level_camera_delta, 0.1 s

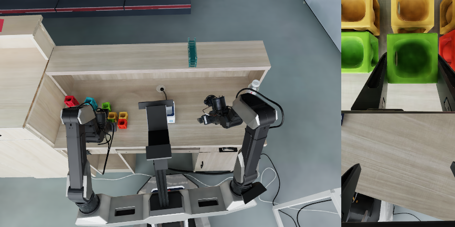R 173 968 536, -23 82 52, 95 6 32, 106. L -372 1069 548, -1 77 64, 100 0 1, 44. Camera 1108, -2 87 50, 100 2 0

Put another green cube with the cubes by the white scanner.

L501505503501500500486
